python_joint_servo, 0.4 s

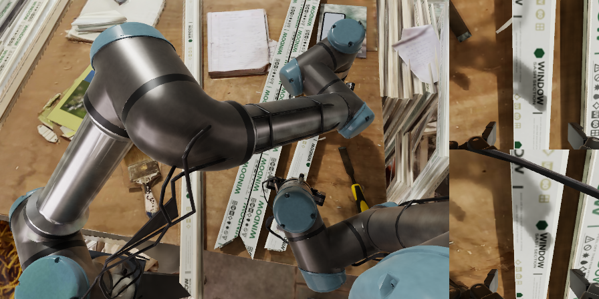R joints 121 -67 146 -189 -108 40, 335 -89 74, 45 -9 -89, 20 98 0, 87. L joints 40 -39 71 -131 -84 -37, 638 -153 76, 17 -4 -98, 21 98 0, 87. Camera 73 -2 866, 40 15 -91, 16 -98 -9
right.servo_j([2.113, -1.174, 2.551, -3.307, -1.885, 0.693])
right.gripper.move(0.087)
left.servo_j([0.705, -0.675, 1.246, -2.281, -1.466, -0.645])
left.gripper.move(0.087)

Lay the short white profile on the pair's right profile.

right.servo_j([2.118, -1.002, 2.541, -3.466, -1.887, 0.697])
right.gripper.move(0.066)
left.servo_j([0.706, -0.619, 1.262, -2.353, -1.466, -0.644])
left.gripper.move(0.066)
